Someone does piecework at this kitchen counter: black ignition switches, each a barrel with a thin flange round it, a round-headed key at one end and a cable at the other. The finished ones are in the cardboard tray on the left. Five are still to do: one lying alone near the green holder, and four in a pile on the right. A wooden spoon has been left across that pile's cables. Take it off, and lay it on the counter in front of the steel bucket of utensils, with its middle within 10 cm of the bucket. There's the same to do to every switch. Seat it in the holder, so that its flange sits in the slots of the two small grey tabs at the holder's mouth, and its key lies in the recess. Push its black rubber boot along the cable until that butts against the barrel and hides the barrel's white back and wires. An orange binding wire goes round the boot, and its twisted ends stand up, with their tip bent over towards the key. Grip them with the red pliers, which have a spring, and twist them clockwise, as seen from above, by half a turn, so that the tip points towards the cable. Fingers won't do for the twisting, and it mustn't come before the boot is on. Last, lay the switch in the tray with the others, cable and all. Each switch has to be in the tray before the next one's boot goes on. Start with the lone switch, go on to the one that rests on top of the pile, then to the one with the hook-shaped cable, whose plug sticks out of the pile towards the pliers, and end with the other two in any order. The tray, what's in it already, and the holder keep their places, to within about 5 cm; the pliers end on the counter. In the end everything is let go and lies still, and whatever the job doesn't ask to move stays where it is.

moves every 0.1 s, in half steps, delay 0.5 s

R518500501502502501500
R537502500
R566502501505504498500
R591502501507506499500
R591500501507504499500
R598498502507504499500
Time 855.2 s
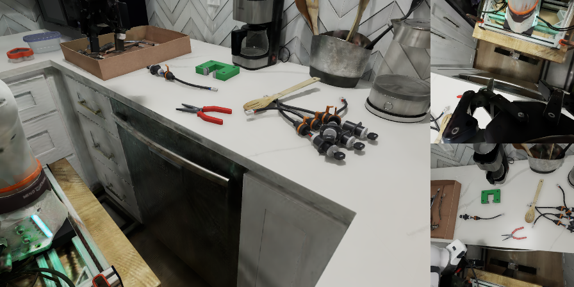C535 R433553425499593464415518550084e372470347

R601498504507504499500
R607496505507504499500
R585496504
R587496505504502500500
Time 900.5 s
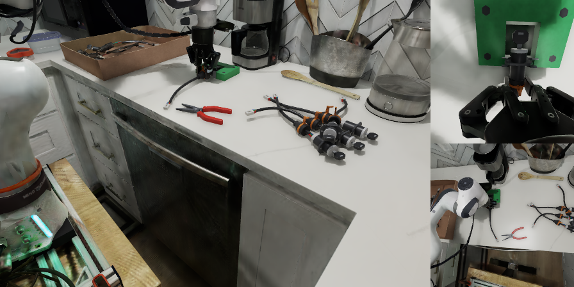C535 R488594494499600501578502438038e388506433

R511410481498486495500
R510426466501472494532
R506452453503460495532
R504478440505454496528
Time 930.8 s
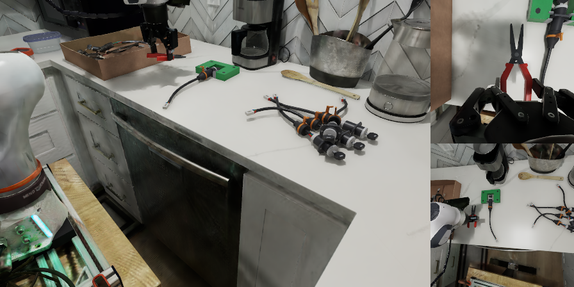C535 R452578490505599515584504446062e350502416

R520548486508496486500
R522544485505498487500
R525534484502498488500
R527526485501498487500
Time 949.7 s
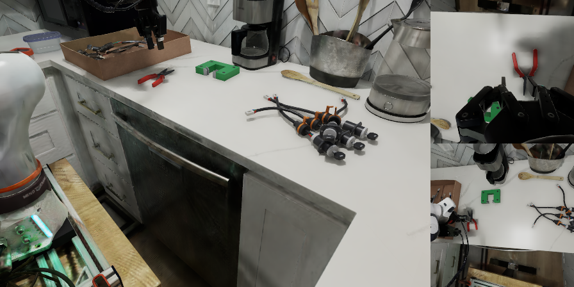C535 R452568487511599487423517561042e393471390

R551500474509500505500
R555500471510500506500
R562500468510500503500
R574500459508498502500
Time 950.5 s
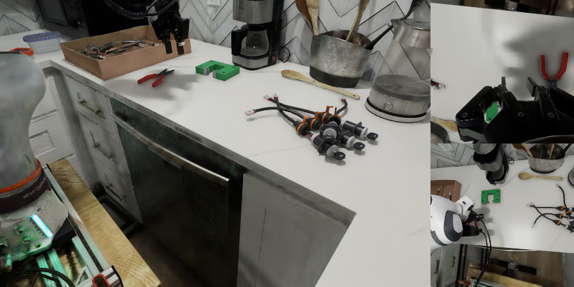C535 R470568474509599491420512559042e412469375

R562500468504496500500
R565500466506494501500
R572500462504494500500
R583500455504494500500e507502492
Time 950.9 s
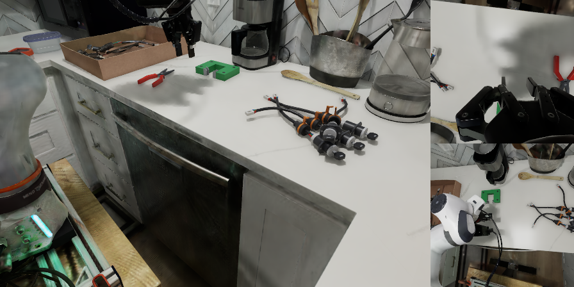C535 R478567467507599492419510558042e417470369

R569498468505496498500e501500498
R574494466505496498500
R578490464505496498500
R586490457505494498500
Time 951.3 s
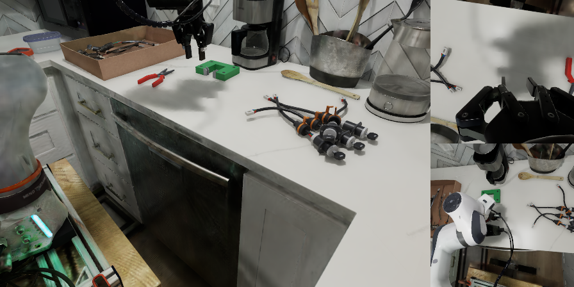C535 R486568460505600493418508557042e420471365

R572488470505496498500
R573488468505496498500
R580488465504494498500
R588488458504494498500
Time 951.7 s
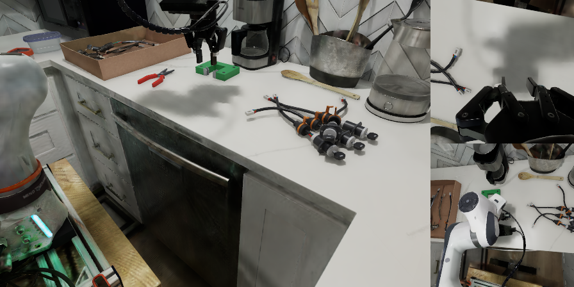C535 R496569452504600495417506555042e423472362

R572488470503496499500
R573488468504496500500
R576486463503494499500
R586484454502494501500
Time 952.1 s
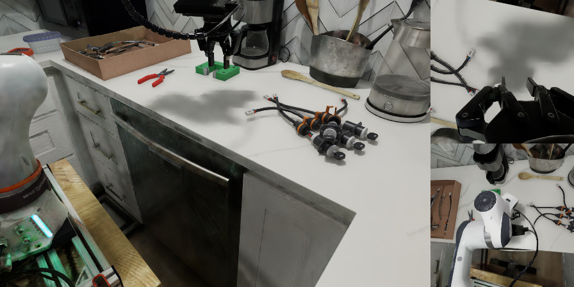C535 R504569446503600496416505554042e425473360

R570484466
R573484465502494501500
R576482463502494501500
R588482453502494501500
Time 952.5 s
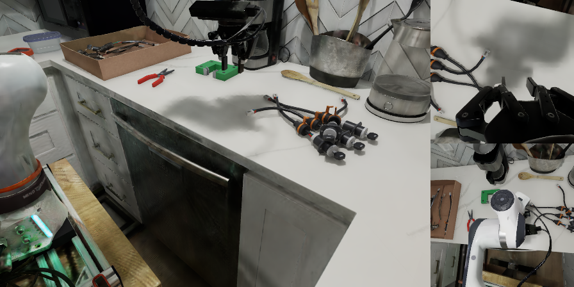C535 R515570438502600497415503552042e430475357

R573480465
R575482464
R580482460503496499500
R591480453503494499500e546536487
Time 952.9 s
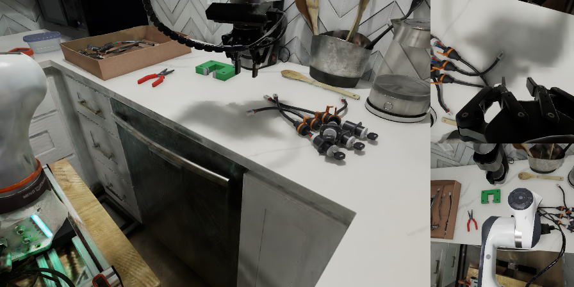C535 R522570433501600498414502551042e434478354

R575480464e537530491
R578482464
R582484461
R591482453501496498500
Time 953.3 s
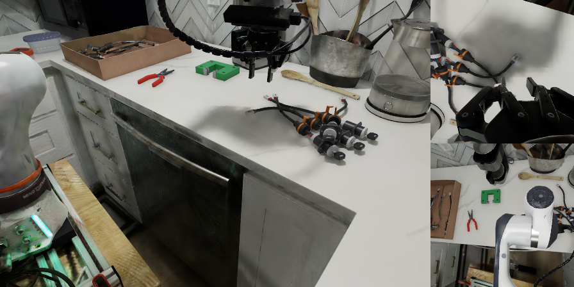C535 R531570426500600499413500550042e439482351

R574480466
R578480464
R584480460
R595480450
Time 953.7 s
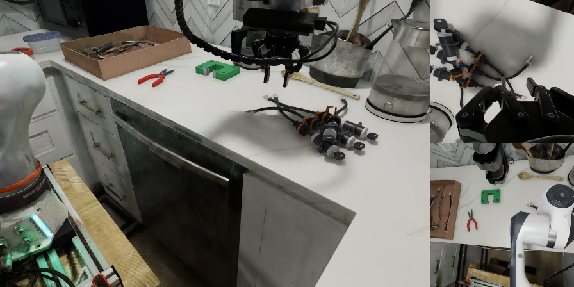C535 R540571419499600500413499549042e444486348

R578476464
R577478465
R573476468e535536515
R574474466e533536519
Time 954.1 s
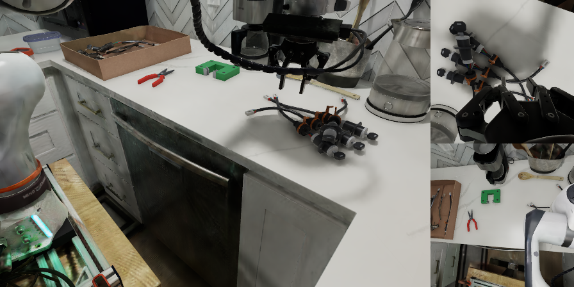C535 R550573411498600500412498548042e450492347

R568472469
R560472474
R555470480
R548468484498496495500
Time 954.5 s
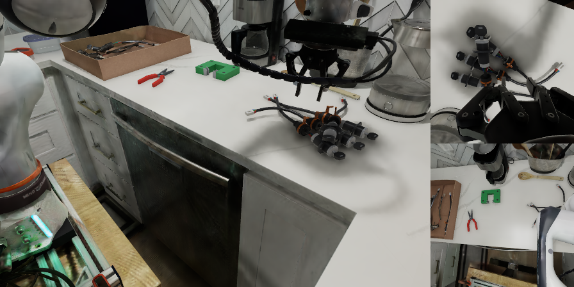C535 R557574406497600500412497548042e454496346

R545466486498496495500
R542464487498496495500
R542462487497498494500
R540462486498498492500
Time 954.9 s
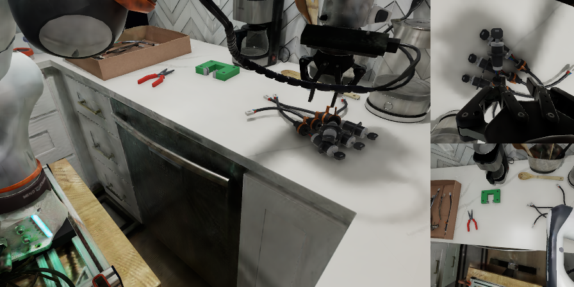C535 R563576401497600501412497548042e457501346

R537462487498498492500
R533462491498498492500
R527460492497498494500
R525460496497496494500
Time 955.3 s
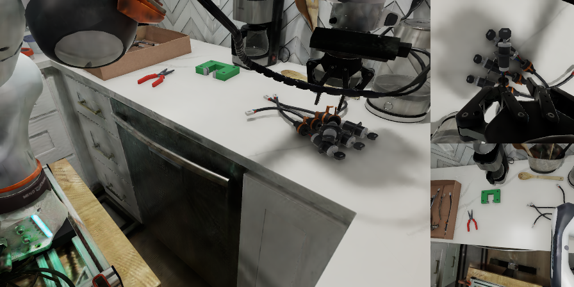C535 R566576399496600501412496548042e459504347

R525460496497496494500
R525460496498498492500
R518464496497498494500
R509472496
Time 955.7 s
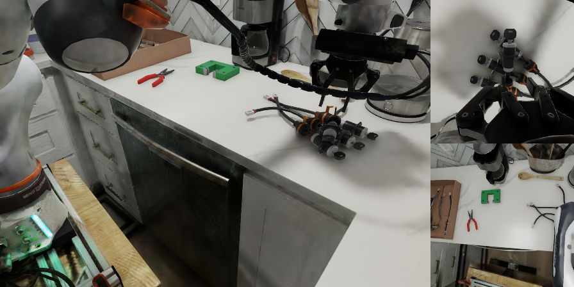C535 R568577398496600501412496548042e460505348

R501482494
R496490495
R495496497
R494500499
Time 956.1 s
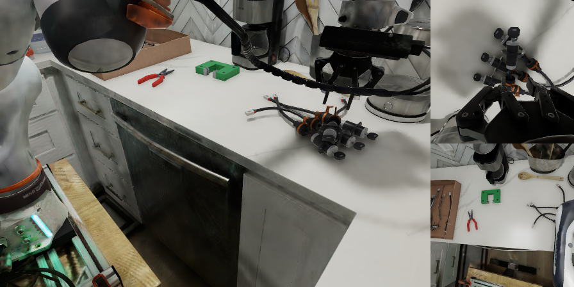C535 R571573398498600501412498547042e461505349

R493504501
R494504503
R494504503
R496502502
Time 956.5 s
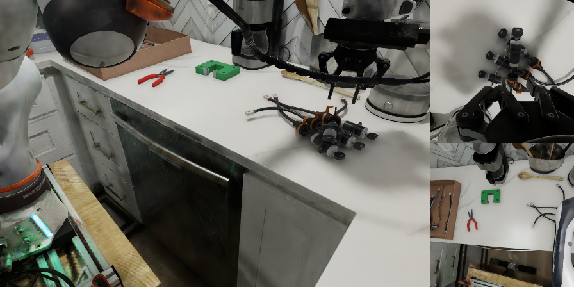C535 R572571398500600499411500546042e461505351

hold
hold
hold
hold
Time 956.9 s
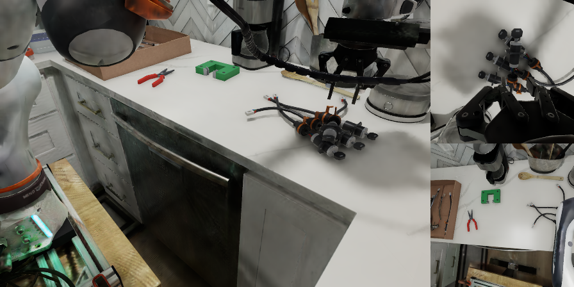C535 R571571398499600500412499547042e460504351

R493510492492500498500
R489522487481500496500
R485538478471500495500
R485546473461500492500
R493536480468502491500
R500536488477504492500
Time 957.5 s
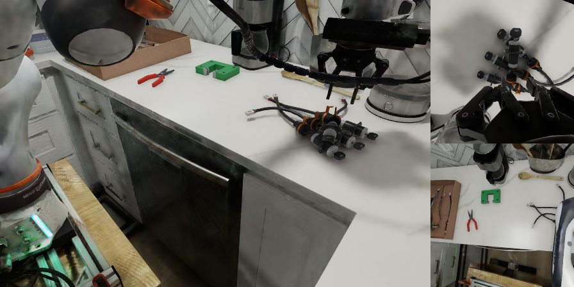C535 R571572398499600499411499546042e460504351

R508532491485504489500
R513532489490504490500
R514528492492502491500
R514524496495502493500
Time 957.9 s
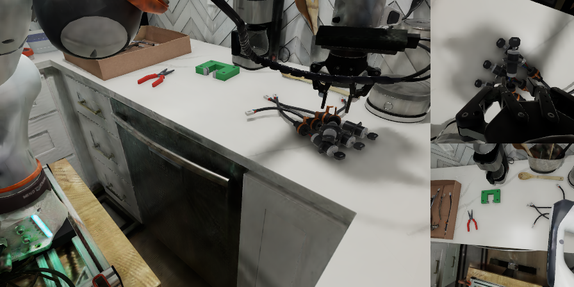C535 R567578394498599486410505544042e459502352

R514522499496502491500
R515520502498504492500
R515522502498504492500
R515522502498504492500
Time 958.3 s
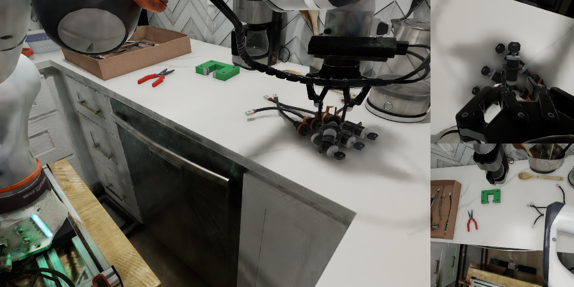C535 R566582392499598480410508544042e459502352

R517522503498502492500
R516518504499502493500
R517512507499502493500
R517510510500502491500
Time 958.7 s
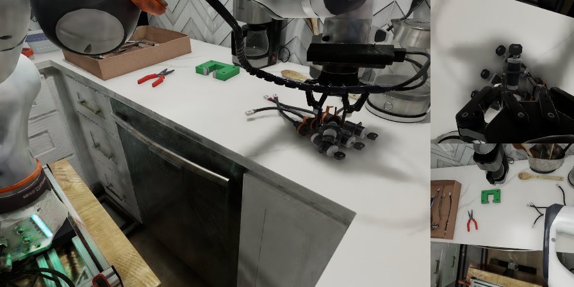C535 R566585391499598479411508544042e459502352

R517508510500502491500
R517508510499502493500
R516506509499504493500
R513506510501504494460
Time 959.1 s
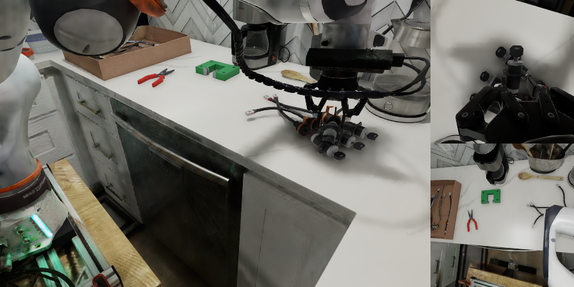C535 R565587390499598478411508544042e459502352

R509506512502502497460
R506506510503500499461
R502504508503500499471
R503504506502500501473
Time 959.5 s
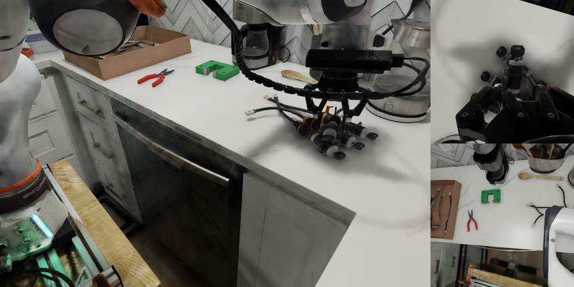C535 R567587390501597478411511544041e459502352

R502504505502500501473
R501504503502500501473
hold
hold
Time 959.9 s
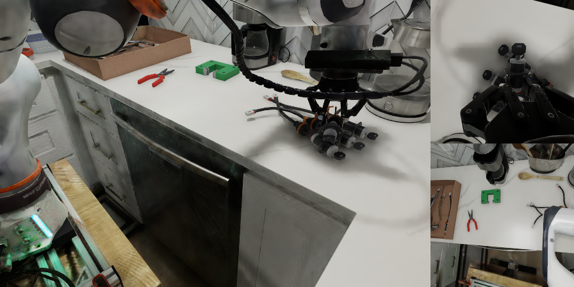C535 R567587391502597477411512545027e459502352

hold
hold
hold
hold
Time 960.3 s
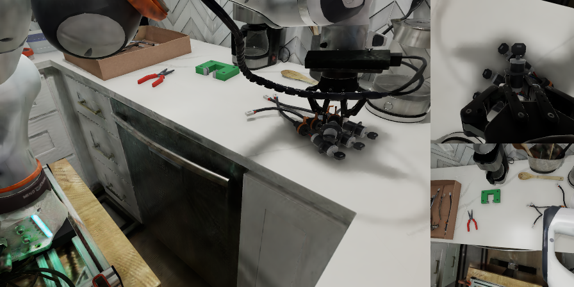C535 R568587392502598478411512545027e460503352

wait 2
R498476499
R498450499
R484410505502508501490
R467376506503516502490
R438386513503532502490
R415408516503544502490
R397440520502550501490
R384466517501552503490
R379478514499554502490e421422481
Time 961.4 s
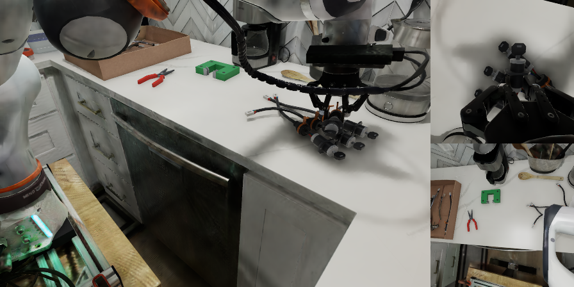C535 R568582393502598481413511548027e459501351

R381484511501556498490e415420484
R383486512500556496490
R382490509500556496490
R380492508498556496490
